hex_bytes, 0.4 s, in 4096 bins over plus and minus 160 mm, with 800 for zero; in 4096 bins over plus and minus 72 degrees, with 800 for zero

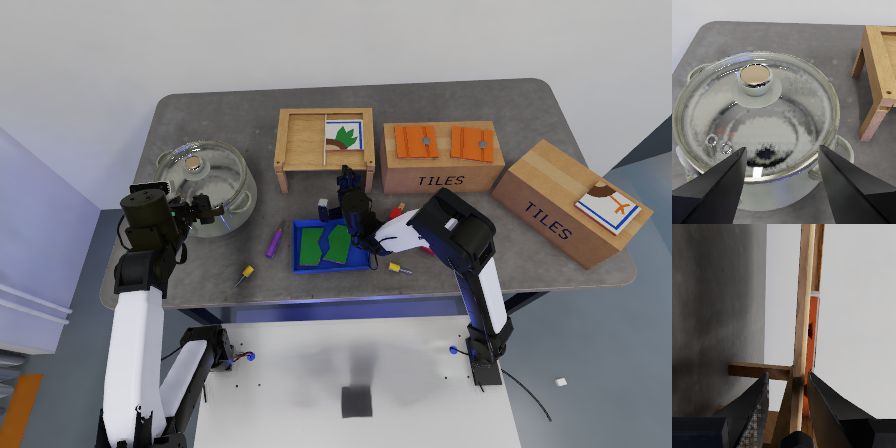R 10 751 562, -16 13 98, -3 -99 13, 22. L -314 601 384, -10 53 84, 99 0 12, 44. Camera 862, -2 88 47, 100 2 0

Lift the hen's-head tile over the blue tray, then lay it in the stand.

7F36B15E68D57D57CBC0E800800800800800800806
